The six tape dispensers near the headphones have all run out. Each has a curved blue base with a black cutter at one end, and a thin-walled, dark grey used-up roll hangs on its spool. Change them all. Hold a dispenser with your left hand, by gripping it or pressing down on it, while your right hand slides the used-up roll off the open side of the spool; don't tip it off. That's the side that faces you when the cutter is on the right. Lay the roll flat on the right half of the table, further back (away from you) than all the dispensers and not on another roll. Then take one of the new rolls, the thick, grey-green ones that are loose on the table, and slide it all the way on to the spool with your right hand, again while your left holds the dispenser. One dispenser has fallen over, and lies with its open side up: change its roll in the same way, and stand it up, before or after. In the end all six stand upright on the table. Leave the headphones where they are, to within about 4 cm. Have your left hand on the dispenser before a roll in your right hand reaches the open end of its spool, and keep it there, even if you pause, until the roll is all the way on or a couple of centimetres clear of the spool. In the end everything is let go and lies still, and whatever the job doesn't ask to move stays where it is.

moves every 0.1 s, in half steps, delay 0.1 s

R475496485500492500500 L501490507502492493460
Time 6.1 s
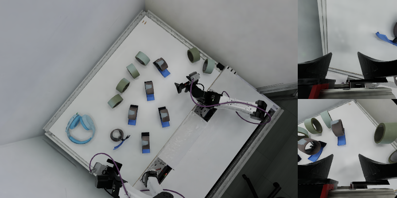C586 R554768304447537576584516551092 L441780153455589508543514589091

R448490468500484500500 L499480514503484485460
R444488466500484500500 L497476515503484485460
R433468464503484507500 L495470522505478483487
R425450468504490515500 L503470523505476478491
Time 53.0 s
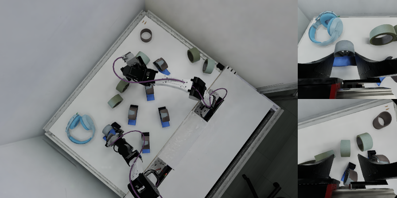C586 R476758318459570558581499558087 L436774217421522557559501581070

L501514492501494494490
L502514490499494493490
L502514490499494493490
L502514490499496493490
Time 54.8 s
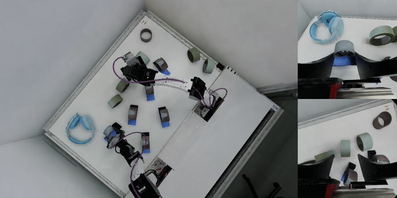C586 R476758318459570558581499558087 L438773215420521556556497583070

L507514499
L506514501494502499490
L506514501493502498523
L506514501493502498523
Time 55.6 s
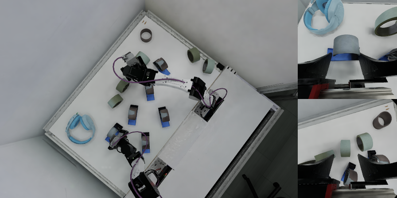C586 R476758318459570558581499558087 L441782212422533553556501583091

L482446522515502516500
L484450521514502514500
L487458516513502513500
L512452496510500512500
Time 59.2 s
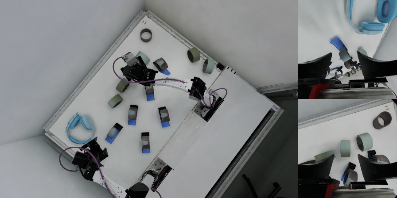C586 R476758318459570558581499558087 L424767198478595524446468578091

L536572487504466432500
L540554486503472443500
L542546489501474448500
L541538490502476452500
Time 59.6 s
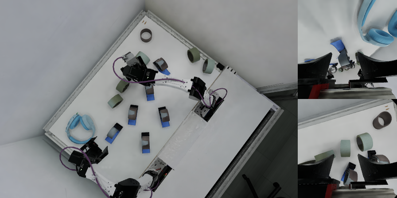C586 R476758318459570558581499558087 L423776197494597525431478569091

L538536493501478453500
L538538490499480454500
L538530487497482458500
L541526487499484460500
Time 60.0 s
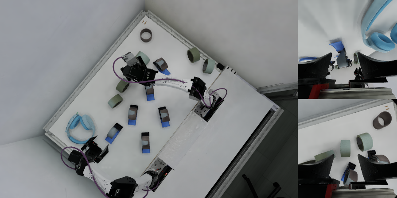C586 R476758318459570558581499558087 L423780199502596527425483565091

L541524487499484460500
L541528487497482458500
L542532489497482458500
L543526486497484461500
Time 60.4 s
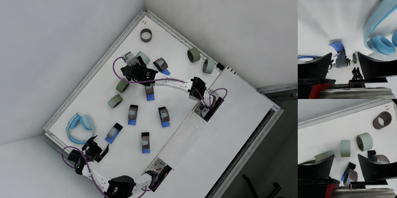C586 R476758318459570558581499558087 L424782199507596528422487562091

L541518484496488467500
L539512484496490470500
L539510484496490470500
L539510484495490471500
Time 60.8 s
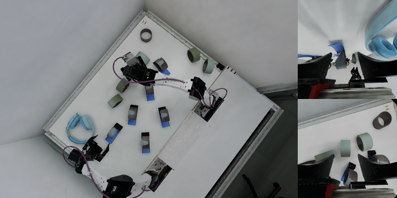C586 R476758318459570558581499558087 L424784199509595529421489560091

L540510483495490471500
L537510483496492473500
L533506486495494478500
L526502491497498484500
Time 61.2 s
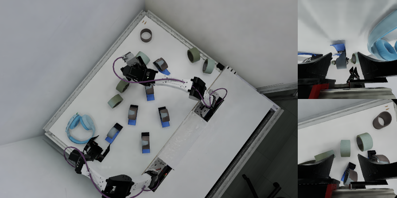C586 R476758318459571558581499558087 L426785198515595529418496557091

L519500495498500491500
L512498498
L506500498
hold
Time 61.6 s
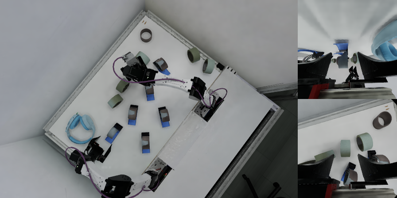C586 R476758318459571558581499558087 L429785197520594528417501556091

hold
hold
R494518502 L516508497
R489534506500502500500 L532516498497502503500
R484550513 L527514499
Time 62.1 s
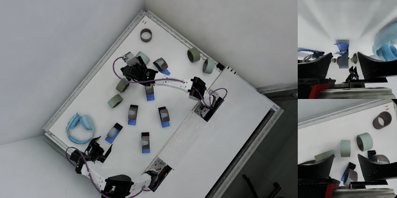C586 R476758318459570558581499558087 L431786197522594527417503556091

R481566518 L507496505500502510500
R481578521 L483480508503500516500
R480580524 L482478509503500516500
R486558521 L488492510503500513500
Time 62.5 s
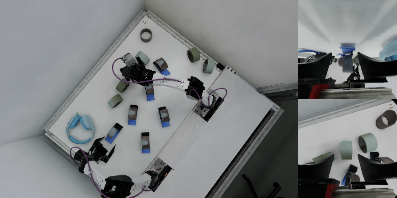C586 R474765319459570558581499558087 L434789195524593526417506556091

R489536519 L493506513502502512500
R494518512 L494506512500502510500
R496514508 L496504511501502507500
R498516507 L493498508501500507500
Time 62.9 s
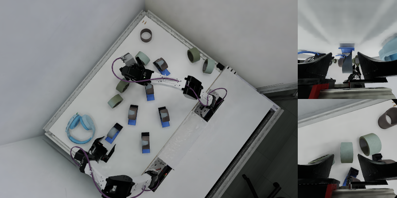C586 R473769321459570558582500557087 L434790196522594527417503556091

R499516506 L493498503499500506500
R499516506500500497485 L495498504
R501516504500500497485 L495496504
R503514503500500497489 L497496503
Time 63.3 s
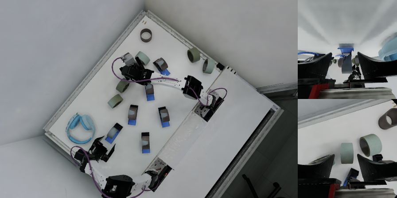C586 R472770321459570558582500558077 L433790197521594527417502556091

R501506502 L497496503
L497496500
R498496501 L497498497
R500496500500500500460 L500508500
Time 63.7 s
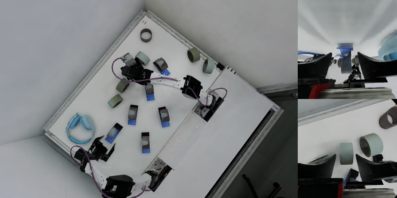C586 R473771322460571558582499558072 L433790198520594527417501556091

R500496500500500500460 L503516503
R500496500500500500469 L507524505
R500496500500500500483 L506528508
R500468500501500504483 L505532509
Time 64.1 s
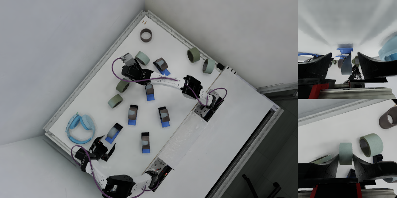C586 R473771322460570558582499558048 L434791198519594527418500557091

R500438500502500506482 L503534507
R502410499502500509490 L501528504
R502384499504500512490 L501524502
R502366490503492513490 L503520500
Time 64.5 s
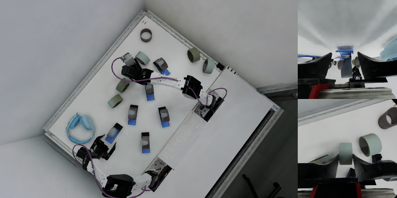C586 R473769322460571558582499558048 L434793199518594528418499557091

R511354481502482512490 L504520499
R515354477500476510490 L504520499
R520358458500470513490 L506520498
R526370443500466513490 L506518498
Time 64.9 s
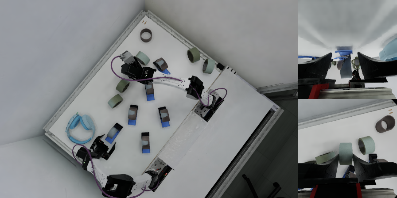C586 R473757320455571555577500563048 L433793199517595528417498556091

R527386432499464511490 L504512499
R527406416498460510490 L503504500499500498480
R523424404496458508490 L500500500500500500480
R519438397498456507490 L500498500500500500485
